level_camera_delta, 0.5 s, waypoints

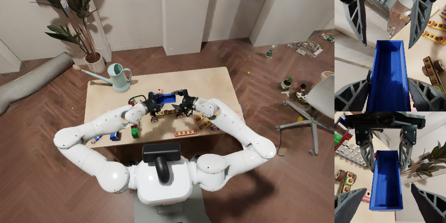R 23 986 600, -77 45 45, -8 -77 63, 70. L -51 1006 611, 64 45 62, 8 77 -63, 52. Camera 1304, -2 89 46, 100 2 0

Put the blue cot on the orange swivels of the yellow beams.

R469519517502503499501 L500499501501500500459
